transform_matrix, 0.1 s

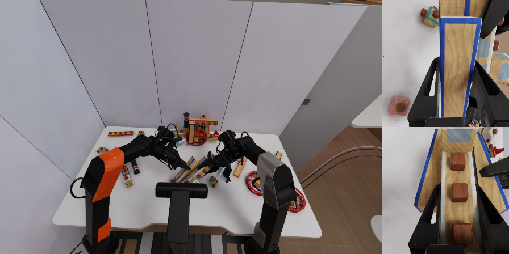R 255 -75 164, -19 79 -59, 26 62 74, 32. L 271 -12 164, -11 -79 -60, -77 -31 55, 31. Camera -100 -13 808, 70 -1 -72, 3 -100 4
right matrix: -0.944 0.265 -0.195 0.255 0.011 0.617 0.787 -0.075 0.329 0.741 -0.585 0.164; gripper: 0.032
left matrix: 0.624 -0.773 -0.111 0.271 -0.526 -0.311 -0.791 -0.012 0.577 0.552 -0.601 0.164; gripper: 0.031

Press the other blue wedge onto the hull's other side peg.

right matrix: -0.945 0.264 -0.192 0.256 0.014 0.620 0.784 -0.075 0.326 0.738 -0.590 0.164; gripper: 0.000
left matrix: 0.628 -0.767 -0.127 0.272 -0.522 -0.294 -0.801 0.002 0.577 0.569 -0.586 0.175; gripper: 0.000
